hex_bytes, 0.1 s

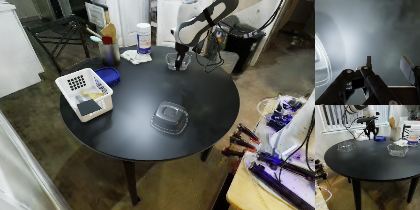R 133 512 857, -1 99 12, -32 11 -94, 50. Camera 639, 1 69 72, 100 -2 0

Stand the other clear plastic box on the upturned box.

7D078682A8817FB7CF6CD
